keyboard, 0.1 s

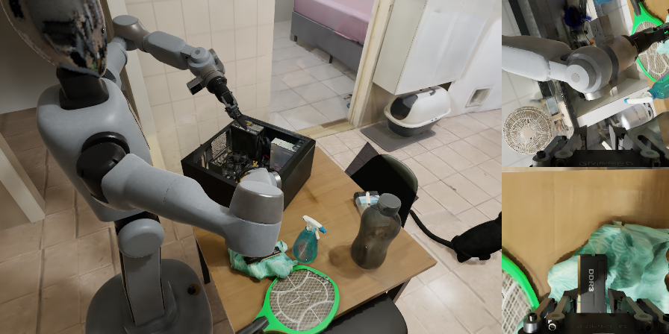R 19 917 587, -3 99 -15, -44 12 89, 33. L -22 549 822, 50 35 -79, 11 88 46, 25. Camera 973, 0 66 75, 100 0 0

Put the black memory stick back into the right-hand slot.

R> r10 x33
